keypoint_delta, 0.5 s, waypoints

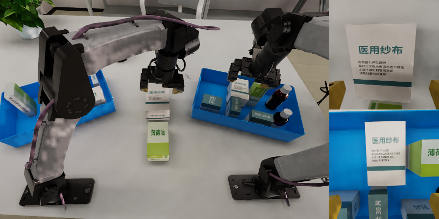R 293 395 400, 10 94 31, 96 -1 -29, 92. L -10 426 388, -12 98 15, 99 12 3, 90. Camera 540, 1 82 58, 100 -1 0

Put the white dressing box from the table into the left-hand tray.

R500500500496501502504501499 L491511507495500495508502494
